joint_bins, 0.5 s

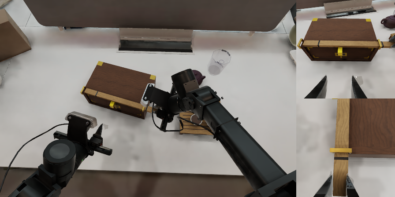R joints 25 120 103 -48 -27 -45, 417 -21 114, 14 56 -81, 97 -24 0, 20. L joints -30 61 40 -8 -15 -7, 326 167 182, 84 -21 -51, -25 -97 0, 31. Camera 154 -3 750, 44 2 -90, 5 -100 0

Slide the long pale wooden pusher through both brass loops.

134 137 143 124 131 132 0 128 128 128 128 128 128 92
